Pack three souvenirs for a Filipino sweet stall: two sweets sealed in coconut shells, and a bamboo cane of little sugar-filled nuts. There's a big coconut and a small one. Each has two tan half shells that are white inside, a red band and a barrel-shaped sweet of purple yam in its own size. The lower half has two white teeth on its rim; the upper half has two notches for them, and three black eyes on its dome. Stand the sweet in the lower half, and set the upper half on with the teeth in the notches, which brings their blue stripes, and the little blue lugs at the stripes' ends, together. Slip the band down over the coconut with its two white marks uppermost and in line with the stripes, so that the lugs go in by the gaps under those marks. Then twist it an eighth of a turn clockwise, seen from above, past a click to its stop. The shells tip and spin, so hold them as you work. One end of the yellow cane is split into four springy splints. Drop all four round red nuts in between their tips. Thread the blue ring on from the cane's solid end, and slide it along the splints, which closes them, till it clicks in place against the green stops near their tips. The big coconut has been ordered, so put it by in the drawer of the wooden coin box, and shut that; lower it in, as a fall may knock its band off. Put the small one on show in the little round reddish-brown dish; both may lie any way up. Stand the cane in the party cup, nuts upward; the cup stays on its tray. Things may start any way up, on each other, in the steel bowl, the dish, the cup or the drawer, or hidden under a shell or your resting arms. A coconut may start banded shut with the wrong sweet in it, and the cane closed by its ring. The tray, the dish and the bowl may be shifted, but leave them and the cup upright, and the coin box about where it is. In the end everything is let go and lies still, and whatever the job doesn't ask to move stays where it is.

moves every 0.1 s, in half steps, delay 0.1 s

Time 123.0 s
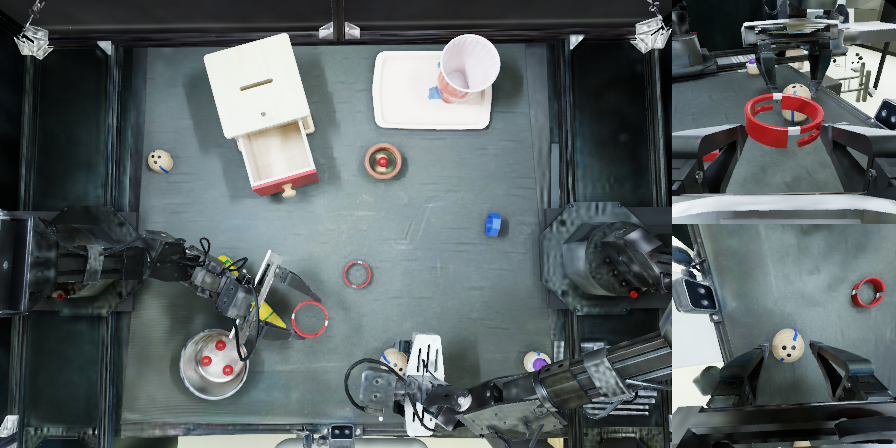C586 R524700209463593505512499599062 L489686228589514457543500590056

R506436492500510503500
R502444490501522507500 L526506487500512500490
R498458489502532509500 L552512475500524500490
R498476489503522506500 L548510484500520500490
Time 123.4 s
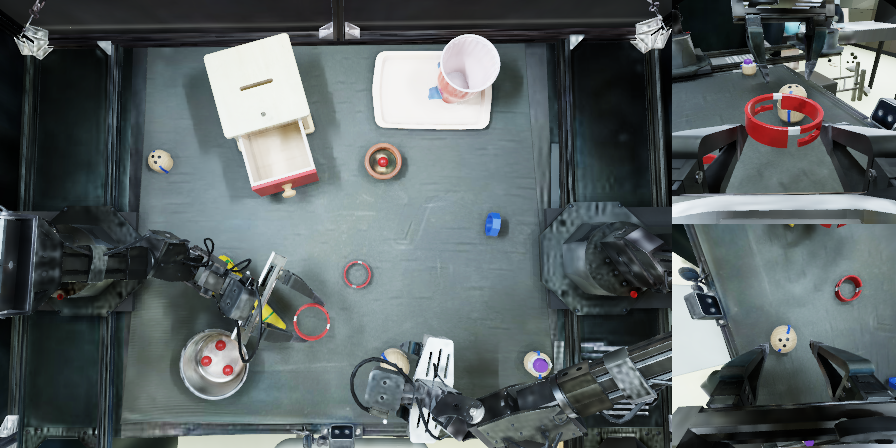C586 R525692209462592512527499596062 L493688226586514451549501587056

R495480491504522507500 L552510483501522499490
R493478493502530509500 L562510474501528499490
R495484488503520506500 L549508483501520499490
R495488488505520506500 L550508484501520499490
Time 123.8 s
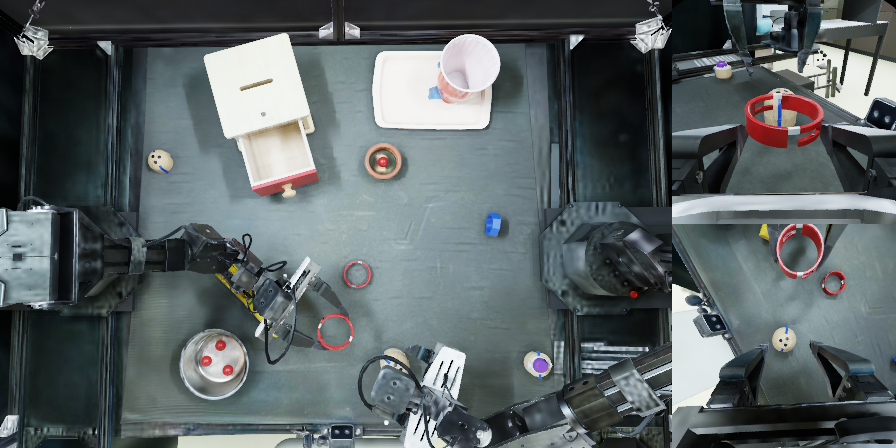C586 R525689209461590519543499590062 L501690222578514439561501579056

R495488491505524506500 L553506482499524499490
R496488493504522504500 L552506483500522497490
R495490491504518504500 L546504488500518497490
R495492491504516504500 L540500488500516497490
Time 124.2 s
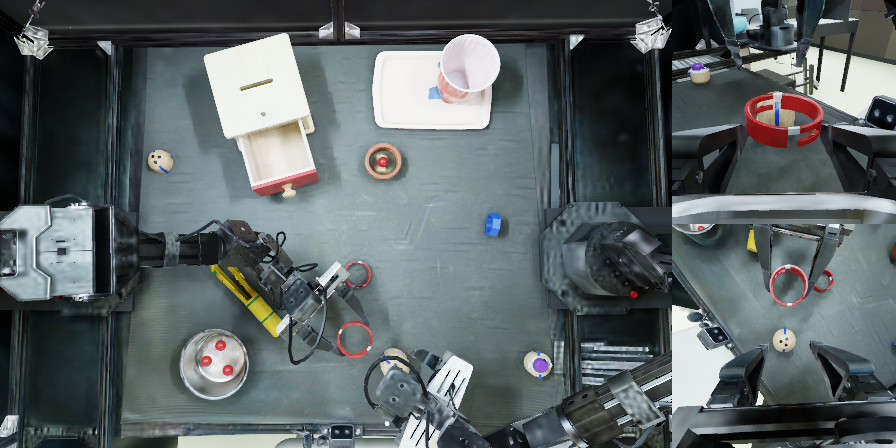C586 R525686209462589526556499583062 L509692218569514429571501570056

R496492490504514504500 L536498492500514497490
R496494490503510503500 L531498496502510496490
R495496491503508503500 L527494497500508497490
R496498493503506503500 L526494499500506497490
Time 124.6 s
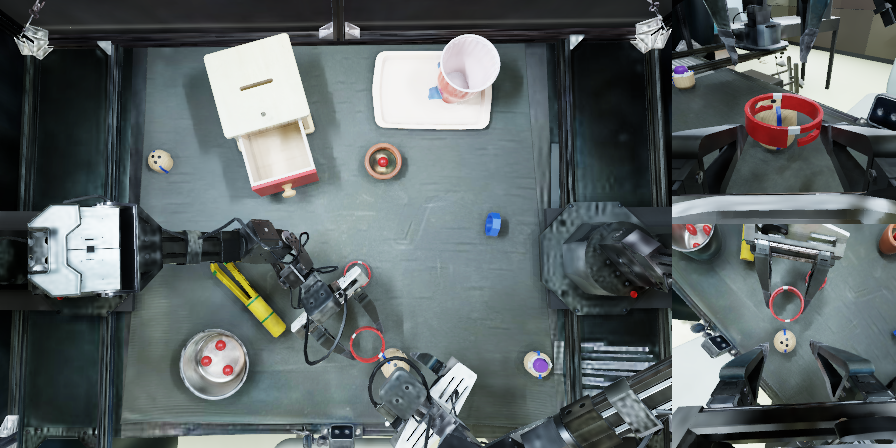C586 R525685209463588531563500577062 L513694216563514424577501564056

R496496493503506503500 L523492501500506497490
R498492491503516503500 L517490504
R496488490504526504500 L512490505
R496486490504522504500 L511490506
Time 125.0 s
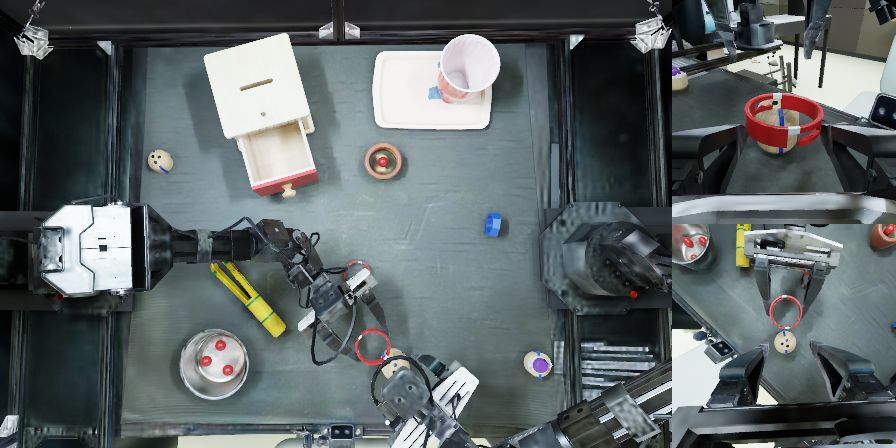C586 R525684209465587535572500570062 L515694215561515422579501561056

R498494491504510502500 L511488506
R496498493 L509488508
R498500491 L509488508
R496500493 L507492505
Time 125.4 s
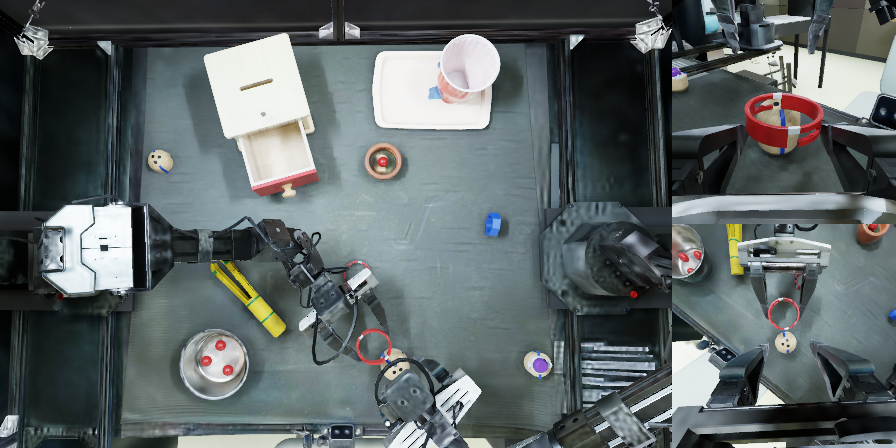C586 R525683209466586538575500566062 L515694216561514422579501562056

R498502491 L505492503
R499500493 L504494502
hold
R497498497
